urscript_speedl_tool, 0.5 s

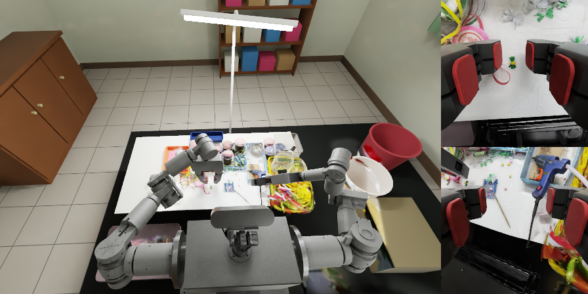R 227 1021 550, -44 82 36, 89 36 28, 106. L -72 1138 624, 5 100 8, 100 -5 -5, 48. Camera 1184, -1 79 62, 100 1 0

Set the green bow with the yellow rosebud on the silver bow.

speedl(in_tool([0.000, 0.000, 0.000, 0.00, 0.00, 0.00]), a=5) # right
rq_move(1) # right
speedl(in_tool([-0.010, 0.006, 0.005, -0.01, 0.00, 0.01]), a=5) # left
rq_move(154) # left
